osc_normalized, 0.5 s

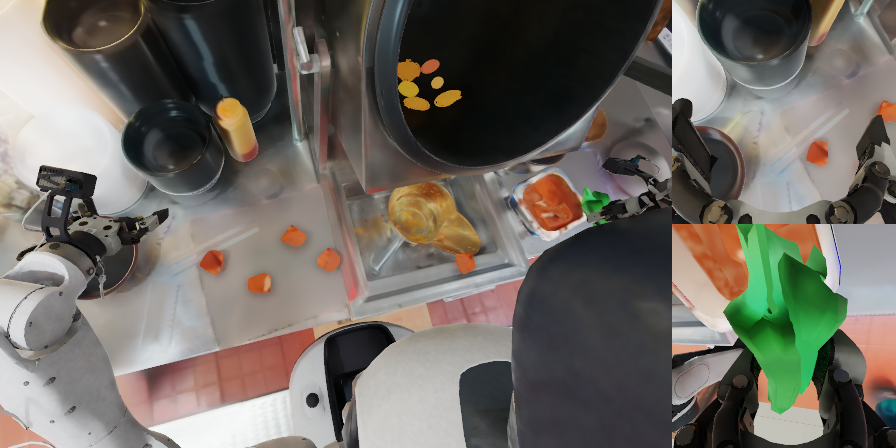R 268 -582 111, 5 20 -98, -16 -97 -21, 43. L 456 444 271, 75 -32 -58, -37 -93 3, 121. Camera 180 163 870, 26 -12 -96, -22 -97 6

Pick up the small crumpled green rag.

[-0.005, 0.379, -0.007, 0.107, 0.014, 0.013, 0.39, 0.000, 0.000, 0.000, 0.000, 0.000, 0.000, -1.00]
